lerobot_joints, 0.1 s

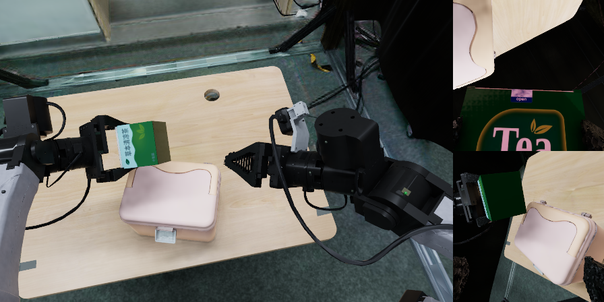R joints 35 77 75 -26 -18 47, 309 -25 317, 50 73 -47, 22 -63 -74, 93. L joints 1 105 97 -55 55 -87, 419 183 254, 27 -81 -52, 87 -2 49, 77. Camera 72 57 810, 47 -9 -88, -19 -98 0
{"right_j1.pos": 35.4, "right_j2.pos": 77.4, "right_j3.pos": 74.7, "right_j4.pos": -26.4, "right_j5.pos": -17.8, "right_j6.pos": 47.2, "right_grip.pos": 99, "left_j1.pos": 1.5, "left_j2.pos": 104.7, "left_j3.pos": 96.6, "left_j4.pos": -54.8, "left_j5.pos": 54.9, "left_j6.pos": -87.0, "left_grip.pos": 82}

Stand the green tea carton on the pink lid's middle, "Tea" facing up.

{"right_j1.pos": 34.5, "right_j2.pos": 75.4, "right_j3.pos": 73.2, "right_j4.pos": -27.1, "right_j5.pos": -19.9, "right_j6.pos": 44.7, "right_grip.pos": 100, "left_j1.pos": -2.3, "left_j2.pos": 101.6, "left_j3.pos": 96.0, "left_j4.pos": -55.1, "left_j5.pos": 45.1, "left_j6.pos": -77.7, "left_grip.pos": 77}
